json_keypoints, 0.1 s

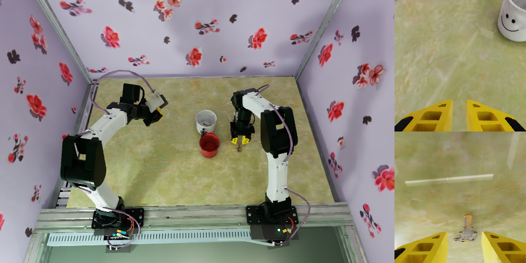R 320 -208 26, -34 4 -94, -6 -100 -2, 29. L 413 150 133, 45 -52 -73, -84 -53 -13, 11. Camera -162 -8 947, 51 -1 -86, -2 -100 0
{"right": {"points": [361.2, -212.6, 138.8, 322.1, -182.9, 26.6, 318.9, -232.1, 25.5]}, "left": {"points": [359.2, 213.0, 220.6, 399.7, 141.9, 131.4, 425.9, 158.7, 135.5]}}

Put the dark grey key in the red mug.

{"right": {"points": [361.2, -211.7, 121.7, 320.7, -184.1, 9.3, 318.4, -234.3, 9.1]}, "left": {"points": [359.2, 213.0, 220.5, 399.7, 141.9, 131.4, 426.0, 158.7, 135.5]}}
